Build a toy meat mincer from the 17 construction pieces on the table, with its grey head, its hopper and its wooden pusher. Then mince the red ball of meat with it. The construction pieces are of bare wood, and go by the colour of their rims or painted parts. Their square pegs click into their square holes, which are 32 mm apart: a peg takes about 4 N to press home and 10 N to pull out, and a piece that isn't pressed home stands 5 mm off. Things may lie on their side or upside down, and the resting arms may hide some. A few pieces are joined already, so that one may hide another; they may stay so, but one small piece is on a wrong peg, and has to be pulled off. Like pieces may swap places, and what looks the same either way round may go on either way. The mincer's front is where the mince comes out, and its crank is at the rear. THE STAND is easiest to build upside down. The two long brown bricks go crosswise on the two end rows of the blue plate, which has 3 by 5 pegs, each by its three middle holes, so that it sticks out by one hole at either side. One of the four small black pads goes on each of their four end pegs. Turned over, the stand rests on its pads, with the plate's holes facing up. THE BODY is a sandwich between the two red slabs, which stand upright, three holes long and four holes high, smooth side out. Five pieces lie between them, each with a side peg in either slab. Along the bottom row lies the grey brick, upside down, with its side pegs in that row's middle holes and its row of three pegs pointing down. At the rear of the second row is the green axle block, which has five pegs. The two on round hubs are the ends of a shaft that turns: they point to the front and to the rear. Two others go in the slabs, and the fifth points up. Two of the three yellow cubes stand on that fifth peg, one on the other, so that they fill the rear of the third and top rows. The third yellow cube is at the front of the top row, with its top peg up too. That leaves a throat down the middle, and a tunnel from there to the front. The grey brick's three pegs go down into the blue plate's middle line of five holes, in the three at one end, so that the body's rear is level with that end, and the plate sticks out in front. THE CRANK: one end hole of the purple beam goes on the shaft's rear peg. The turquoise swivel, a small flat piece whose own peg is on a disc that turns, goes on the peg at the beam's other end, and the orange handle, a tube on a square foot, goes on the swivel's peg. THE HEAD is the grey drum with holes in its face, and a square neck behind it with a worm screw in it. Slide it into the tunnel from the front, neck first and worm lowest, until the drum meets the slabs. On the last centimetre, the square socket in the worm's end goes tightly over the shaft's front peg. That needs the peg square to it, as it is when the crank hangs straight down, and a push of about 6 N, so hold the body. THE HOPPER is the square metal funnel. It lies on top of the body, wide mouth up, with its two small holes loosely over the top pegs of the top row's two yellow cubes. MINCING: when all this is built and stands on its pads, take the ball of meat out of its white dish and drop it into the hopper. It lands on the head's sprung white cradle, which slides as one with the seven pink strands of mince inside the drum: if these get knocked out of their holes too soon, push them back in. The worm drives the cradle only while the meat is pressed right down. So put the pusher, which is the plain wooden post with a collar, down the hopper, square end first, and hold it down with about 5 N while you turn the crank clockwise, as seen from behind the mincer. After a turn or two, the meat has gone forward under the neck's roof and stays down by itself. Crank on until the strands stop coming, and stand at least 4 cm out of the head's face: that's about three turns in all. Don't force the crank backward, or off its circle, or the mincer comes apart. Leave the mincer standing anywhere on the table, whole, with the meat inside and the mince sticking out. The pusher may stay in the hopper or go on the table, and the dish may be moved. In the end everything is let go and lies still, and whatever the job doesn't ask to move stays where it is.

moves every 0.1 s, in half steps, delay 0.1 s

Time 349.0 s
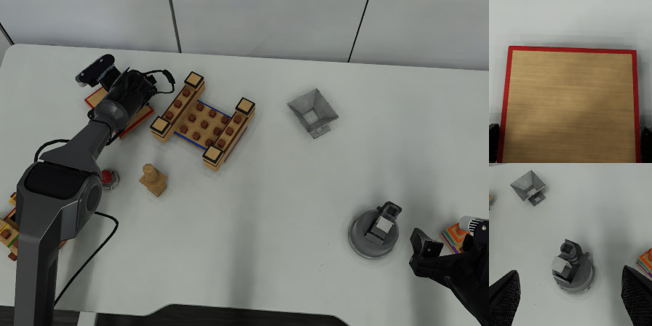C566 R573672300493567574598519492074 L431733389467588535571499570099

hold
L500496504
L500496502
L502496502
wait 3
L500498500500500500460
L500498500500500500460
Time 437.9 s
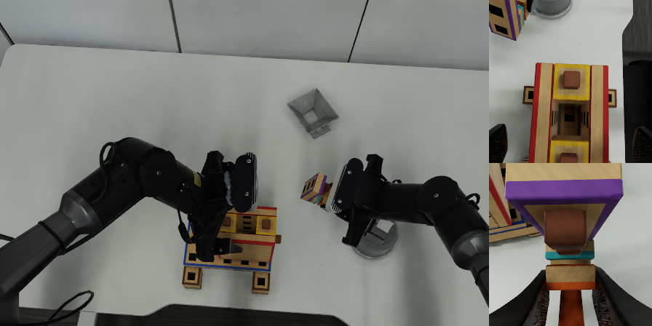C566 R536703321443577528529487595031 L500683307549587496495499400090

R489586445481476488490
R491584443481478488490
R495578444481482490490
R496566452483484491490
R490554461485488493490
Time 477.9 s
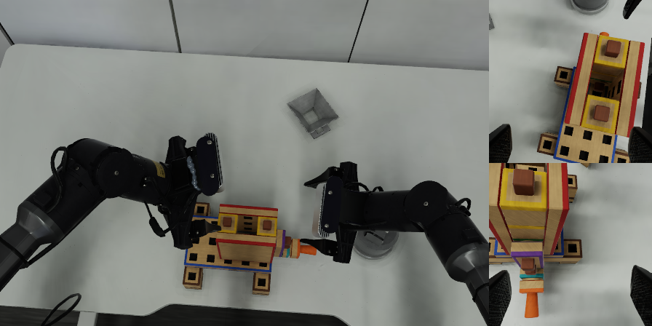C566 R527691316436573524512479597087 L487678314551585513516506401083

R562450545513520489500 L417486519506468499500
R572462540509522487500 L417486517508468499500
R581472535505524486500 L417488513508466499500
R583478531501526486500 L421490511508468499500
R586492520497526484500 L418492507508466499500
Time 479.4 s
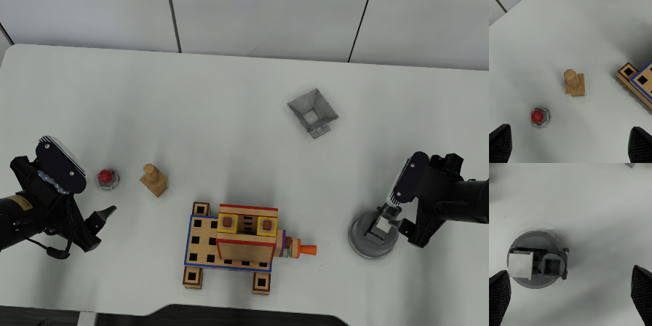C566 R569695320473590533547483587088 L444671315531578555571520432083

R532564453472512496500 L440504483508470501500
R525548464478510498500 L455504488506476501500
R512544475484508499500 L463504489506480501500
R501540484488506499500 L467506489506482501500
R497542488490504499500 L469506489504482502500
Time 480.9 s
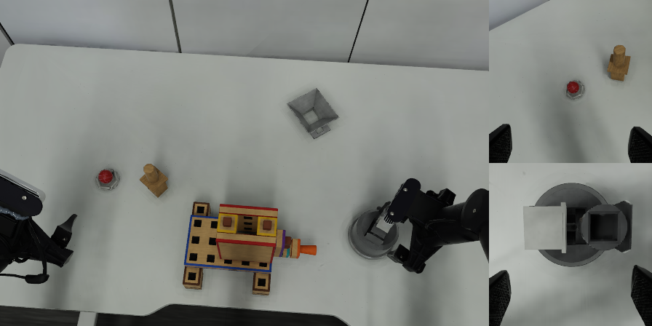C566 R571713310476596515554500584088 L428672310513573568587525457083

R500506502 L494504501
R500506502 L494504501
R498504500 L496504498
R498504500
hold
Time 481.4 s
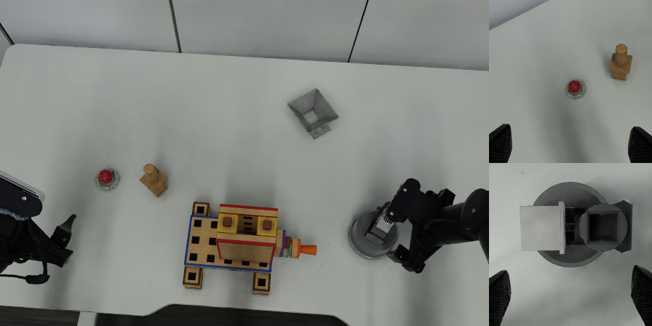C566 R572714310476596515554500584088 L428673310512572568587525458083

hold
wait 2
R489506507
R477514514
R472518519
R474516520
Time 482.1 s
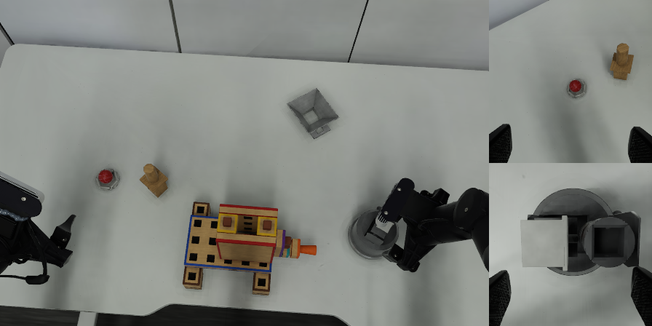C566 R569716311476596514553501585088 L428673310512572568587525458083

R479512518
R487506515
R491504515
R489502515
R487502517
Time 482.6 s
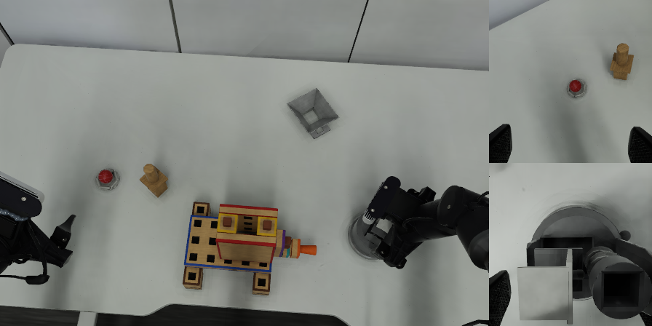C566 R565719312476596513554502584088 L428673310512572568587525458083

R487502517
R488502519
R491498517
R495496514
R499494512
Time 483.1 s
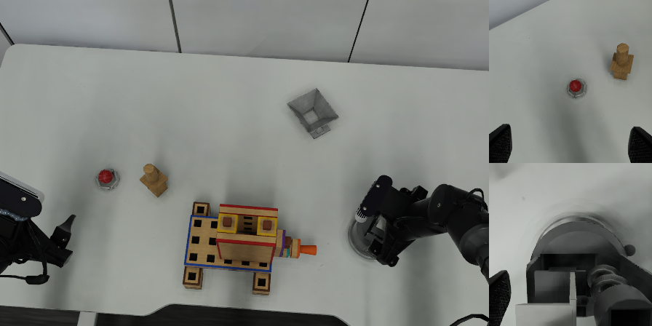C566 R563721313476596513554502584088 L428673310512572568587525458083

R501492512
R501492512
R501492512502500500460
R501494508502500500460
R500498504500500500460
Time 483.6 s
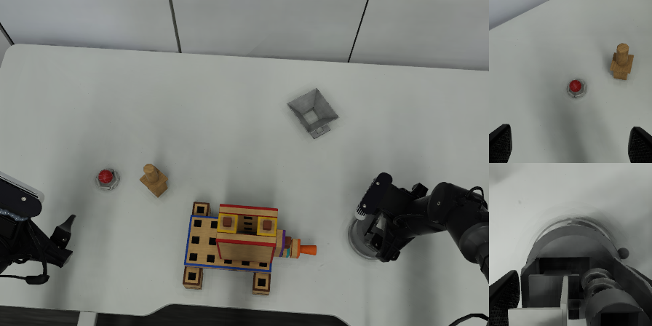C566 R563720315477596515554500584063 L428673310512572568587525458083

R500500500500500500460
R500500500500500500460
R500500500500500500460
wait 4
R500474500
R498448500500502502490
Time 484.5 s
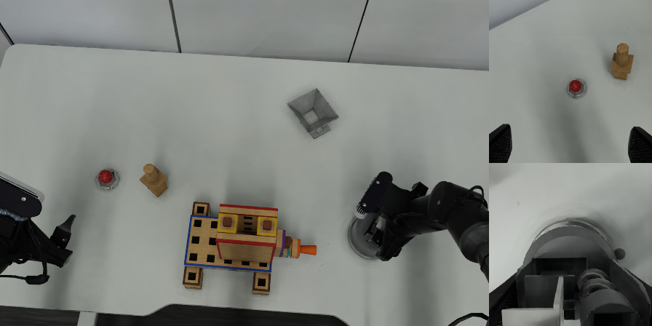C566 R563720316477596515554500584063 L428673310512572568587525458083

R481434510501510512490
R463428515500520522490
R450438523501526530490
R440446525499530534490
R438450526499532536490
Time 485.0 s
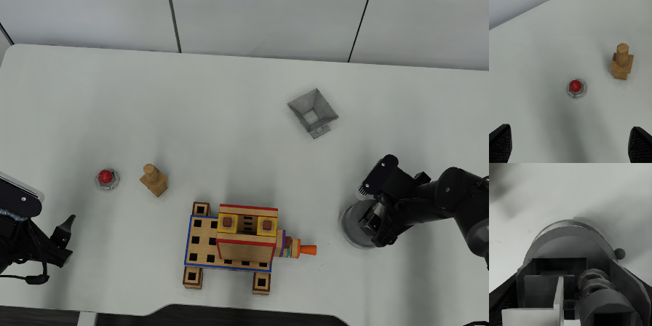C566 R558710319468593517563508577063 L428673310512572568587525458083

R438450526497532538490
R438452526495530539490
R438452526493528539490
R444456521493526537490 L520486518498512500516
R451462518491524535490 L539472537498524500516
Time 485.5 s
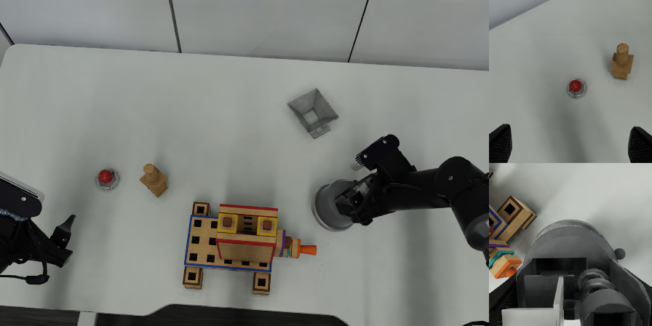C566 R546701325451584524574526562063 L428673310512572568587525458087

R459468514493518529490 L550462546498530502509
R461470513490516527490 L561464549496534502500
R461470513491516529490 L569466548494536501500
R463470511490516527490 L566470546494534501500
R463470511490516527490 L572474544494534501500
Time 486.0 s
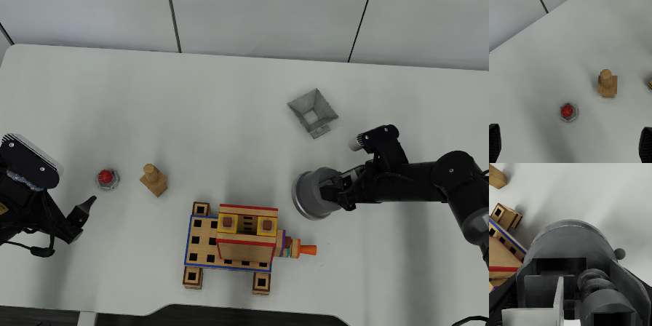C566 R539696328439575527576544548063 L437666319523573564577526442099

R465470511490516527490 L578478543494536501500
R465470511488514527490 L580480541494534499500
R467472511489514529490 L584482537494534499500
R467472511489514529490 L587486534496534500500
R469472509488514527490 L587488532496536500500
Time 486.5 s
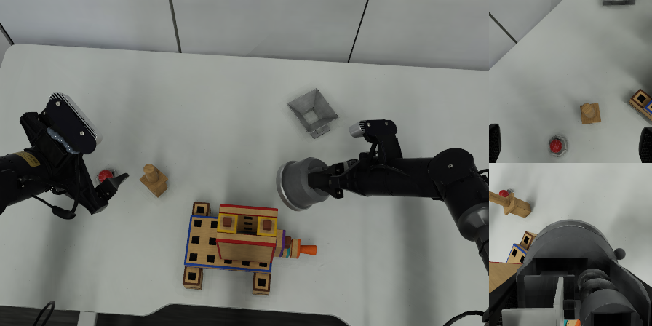C566 R533692331431566529572560535063 L451662328536576555562524426099

R469474509486514527490 L591492528496536500500
R471474509484512527490 L593494526496536500500
R471476509484512527490 L596496522496534500500
R478478504490508521490 L568498514496524500500
R478478504492508521490 L569502508496524498500
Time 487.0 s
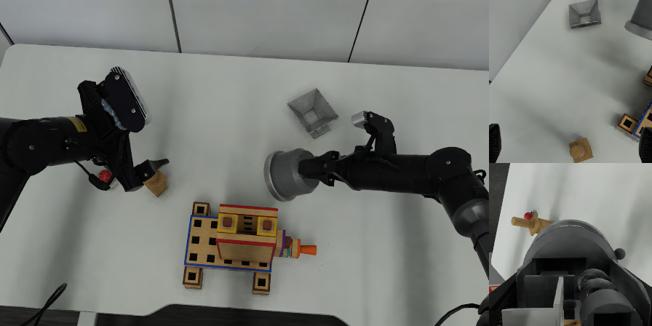C566 R528689334424557531564575520063 L469661335547577544543523413099

R478478506490508523490 L579504507496528500500
R476478506486510525490 L595504508496532500500
R480482504490508519490 L571504504496524500500
R480480504488508521490 L570506500496524498500
R480480504486508523490 L578508497496526498500
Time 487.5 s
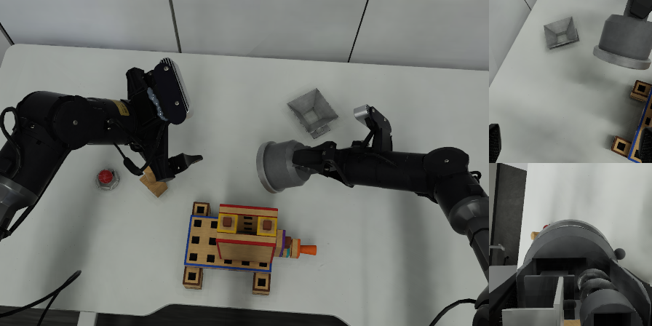C566 R526687336420550534556582510063 L481662337552578536531522407099

R478480506484510525490 L592510496498532500500
R482482504490506519490 L570508494498524500500
R484482503490506519490 L569510488498524500500
R484482505488508523490 L575512485496524500500
R482480506486508525490 L585514484496528500500
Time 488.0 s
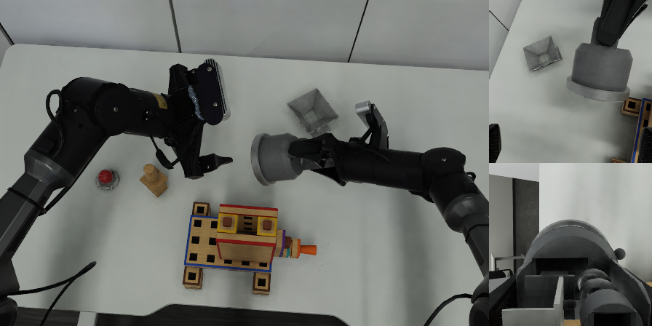C566 R523686338418544536547588499063 L495664337556578527516521404099

R484482503488506521490 L569514484496524498500
R488486497493502513490 L555518487498518498500
R491488493497500508490 L543520490498514498500
R493490493501498506490 L541522492498510498500
R493490493 L538518497500508498500
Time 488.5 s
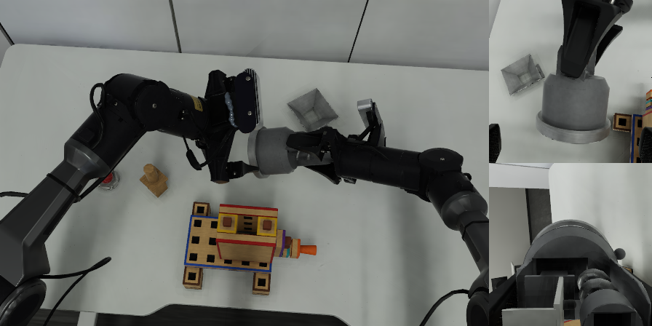C566 R522685340416539538539592491063 L506669336559579518504519402099

R493490491 L534514497500508498500
R493492493 L530510497502506498500
R495494494 L526506496502506498500
R498494496 L526506496502506498500
R500496498 L526508496500506498500
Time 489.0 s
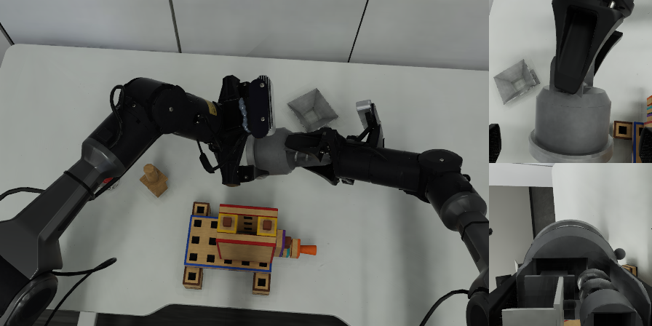C566 R521684340415538537537592491063 L510672336559579517502520402099

R500496498 L524508498500506498500
R500496500 L520504496
L516498497
L514496497
L512496497
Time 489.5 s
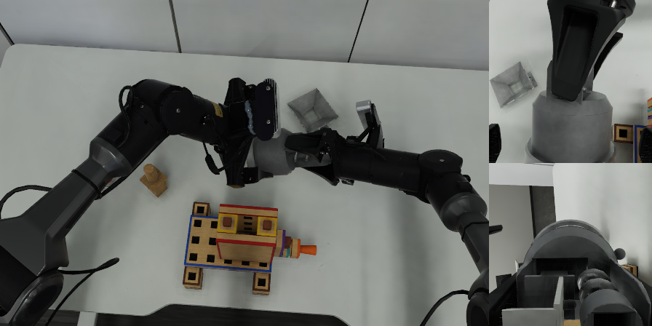C566 R521684339415537537537593492063 L511674336559579516500519402099

L512496497
L512496497
L510498495
L506498497
hold
hold
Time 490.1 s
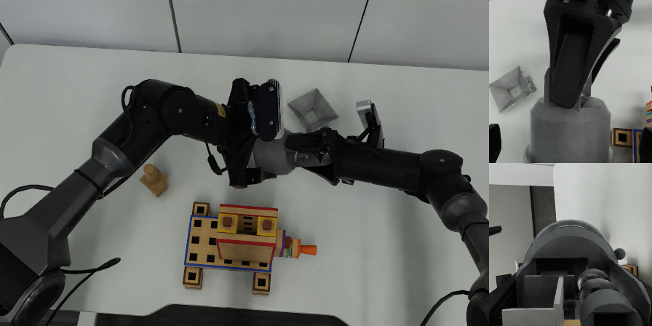C566 R521684339415537537537593492063 L513673335560578515499520402099

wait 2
L504514502
L508528505
L511540507
L510548505
L508548505
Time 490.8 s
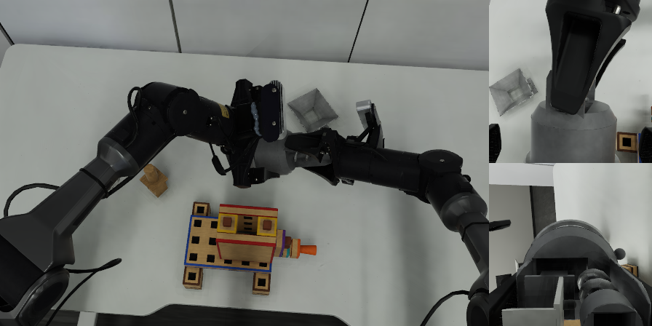C566 R521684339415537537537593492063 L514677337561578516499520402099

L506542503
L506536503498500500500
L502524502
L502522500
L502522500
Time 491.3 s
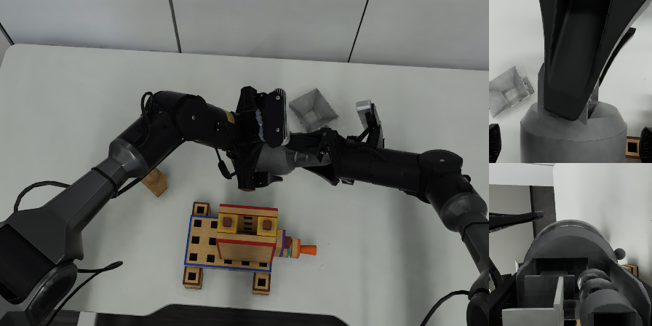C566 R521684339415537537537593492063 L516682338561578515499520402099

L502524500
L502526500
L502526500
L500520498
L500514498
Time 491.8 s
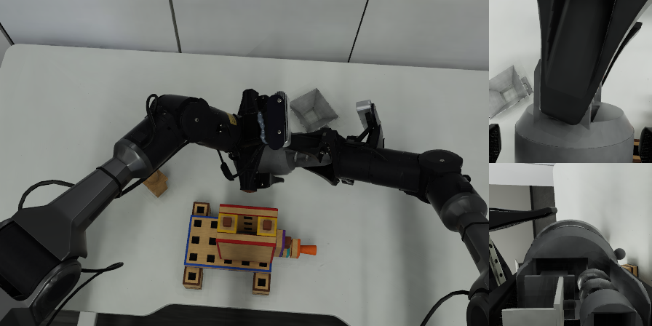C566 R521684339415537537537593492063 L517686338561578515499520402099

L498510496
L498508496
L498508496
L498508496
L498506496498502500460
L500504498498502500460
L500502498500500500460
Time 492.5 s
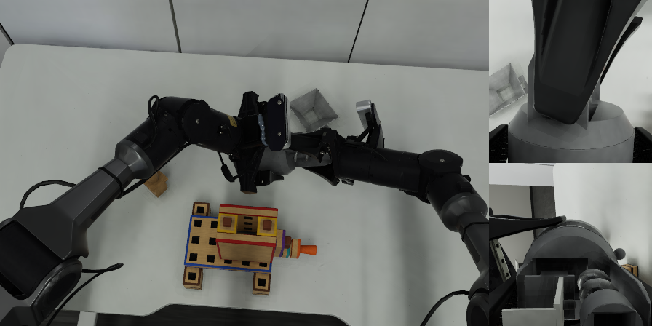C566 R521684339415537537537593492063 L516687338561578515499519402083

L498502500500500500460
L498502500500500500460
L498502500500500500460
hold
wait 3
R500498500500500500521
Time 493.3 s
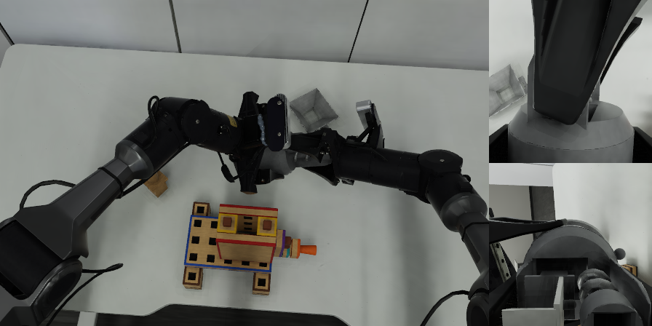C566 R521684339415538537537592492063 L517687338561578515499519402080

R500498500498500500521
R500498500500500500518
R502506500 L502492502
R502506500 L502490504
R502506500 L502490504
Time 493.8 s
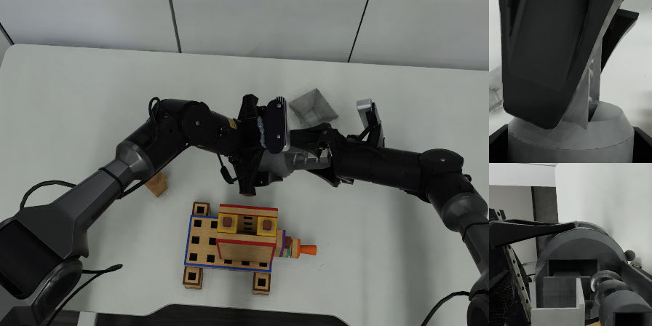C566 R521683339415537537536593492083 L516688337561578514498519402080

R502506500 L502492502
R507502483 L502492502
R511498467 L500492502
R521492444501500494500 L500494502
R530486429503500490500 L500496502
R532486431505498488500
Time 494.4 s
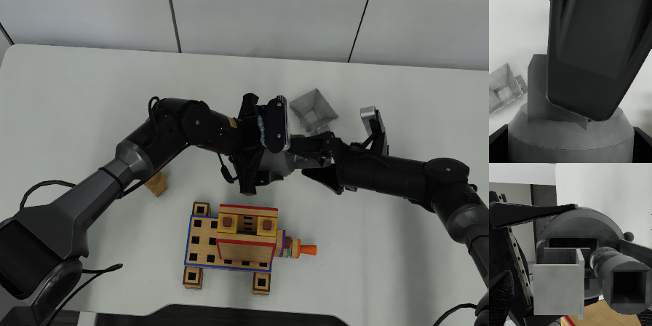C566 R523681334415537538538592493083 L516688338561578514498519402080

R538484432510498477500
R547486436513500469500
R549492443515504465500 L495470510510500497490
R550498457513508465500 L492442521518498494490
R549502468511510469500 L488418527525498492490
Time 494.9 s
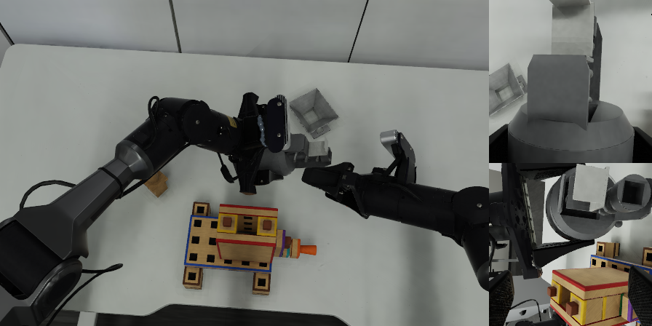C566 R530674320422547541554584506083 L516686338561578516498521402080

R550504472511510471500 L487404529529498491490
R550504473511512471500 L483402530531496491490
R550504475511512471500 L483404530533496491490
R550504477513514471500 L479406530533494491490
R552504479513514471500 L476404528533494491490
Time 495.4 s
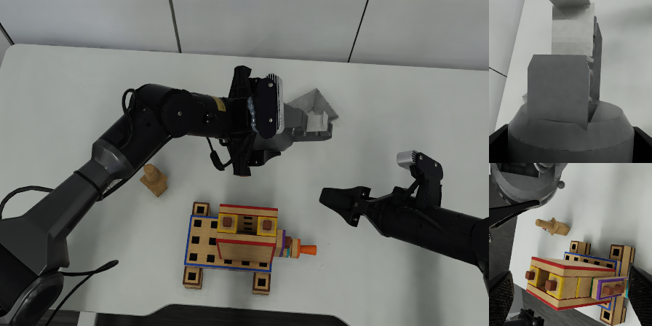C566 R537672313432555548567573512083 L514670343564571529501537407080

R553502481514516473500 L476402528533494491490
R555500481514516473500 L474402526534494493490
R555500483514518473500 L472400525534494493490
R555500483514518473500 L470402523534494493490
R555498483516518475500 L468402521534492493490
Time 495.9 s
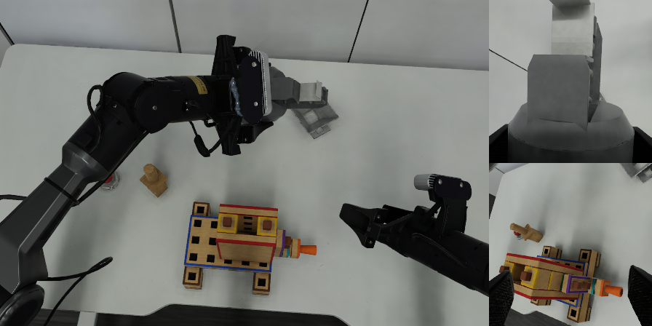C566 R546669308446560559580558515083 L509653347566561544506554416080

R557496483516518475500 L468400519534492493490
R555496485516518476500 L465400517534492493490
R555494485516520476500 L461400513534492493490
R555492485518520476500 L457400512534490495490
R555492485518520476500 L457402510534490495490
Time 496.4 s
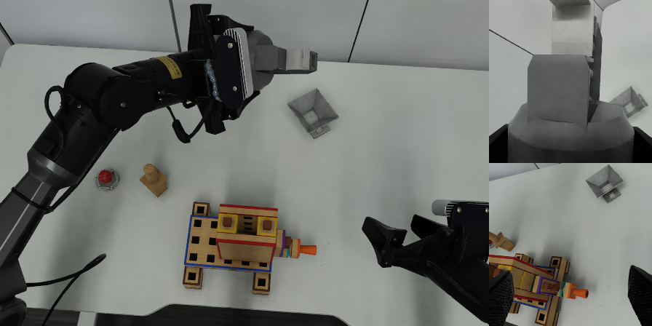C566 R555666303462559571590540514083 L503634350566548558512570429080

R541496492513516483500 L450406504534488497490
R528502500505512492500 L442412499532488497490
R518504504502510496500 L437416496532486499490
R515506507500508498500 L429444486526486504490
R513506507502506498500 L422476477521484510490
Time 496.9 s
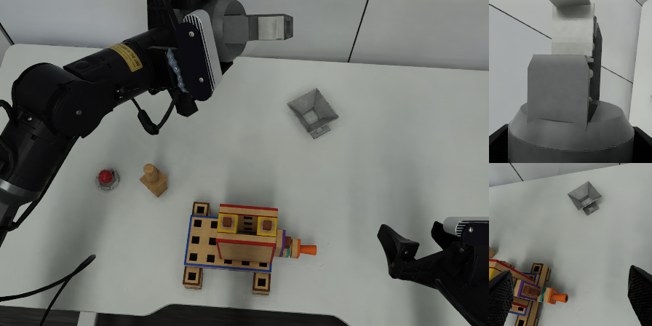C566 R559665301470557576594533512083 L493620349562537570516581443080

R511504507 L424498477515486513490
R508504505 L438526475507488513490
R506502503 L448546477499490512490
R504500504 L456562476495492512490
L464570479491494511490
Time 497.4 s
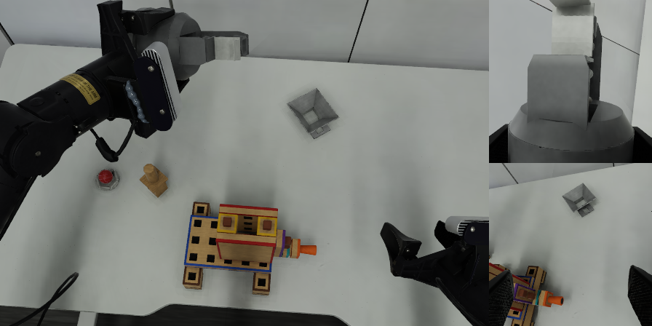C566 R560665301472557577594532510083 L480623343553539575513584447080

L470574481489496511490
L474574480489496511490
L478576480487498511490
L480578478487498509490
L480578478485498509490
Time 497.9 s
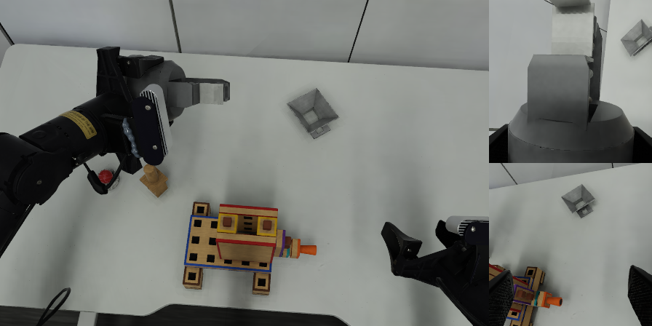C566 R561665302472557577594532510083 L474642337547553571506578437080

L482580478485498509490
L482580478483498510490
L484582475483498510490
L484582475481498510490
L484584473481498510490
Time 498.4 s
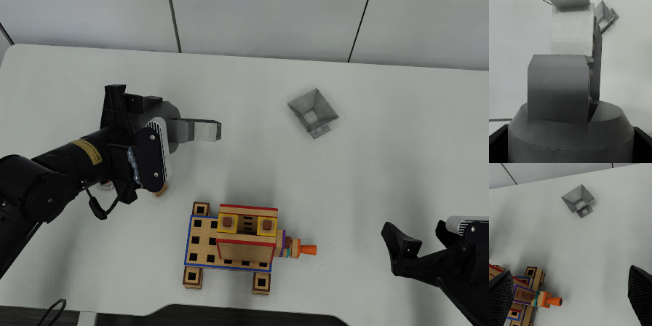C566 R561665302472557577594532510083 L471658331543565563501569428080

L483584471481498508490
L483586469479498508490
L485586469477498510490
L487584469477498508490
L489586467475498508490
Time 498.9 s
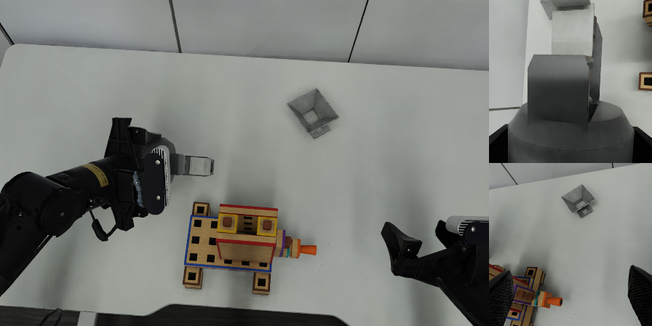C566 R561665302472557577594532510083 L468673326538575554498559419080

L489590465473500510490
L489592463471500511490
L488594459471498511490
L488588459471498509490
L490580461473498508490
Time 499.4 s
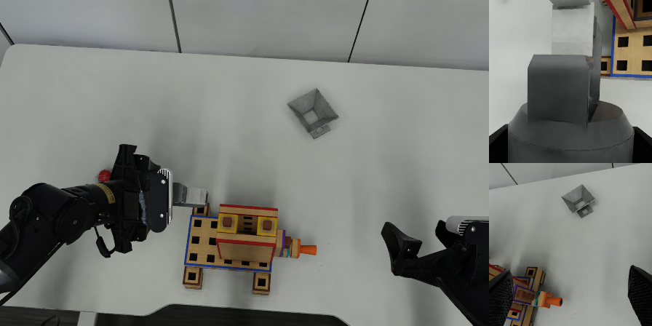C566 R561665302472557577594532510083 L465689319532586541495544410080

L493566466476500506490
L501554470480500506490
L510544473484500505490
L512538477486500505490
L510534479488500505490
